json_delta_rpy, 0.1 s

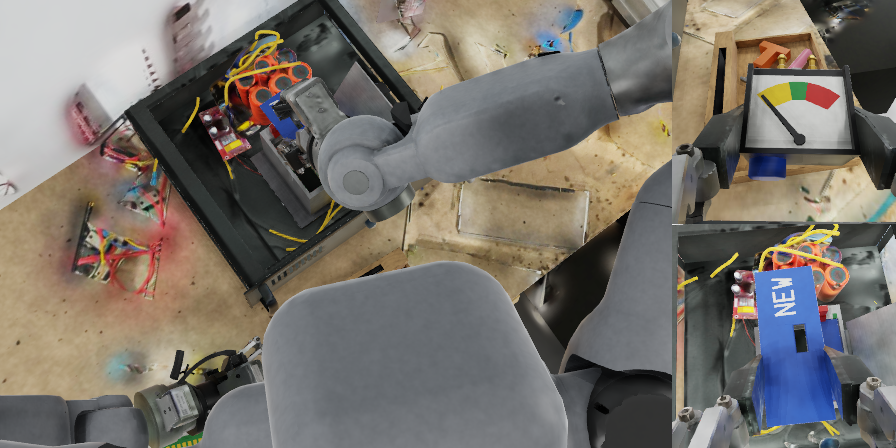R 449 12 235, 50 18 -85, 44 -90 7, 42. L 158 59 105, 22 -85 -48, -97 -22 -6, 60. Camera 4 45 1293, 28 -5 -96, -19 -98 0

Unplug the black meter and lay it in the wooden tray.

{"right": {"grip": 0.00}, "left": {"position": {"x": 1.9, "y": -6.0, "z": -2.5}, "rotation": {"roll": 0.5, "pitch": 0.3, "yaw": 0.7}, "grip": 0.22}}
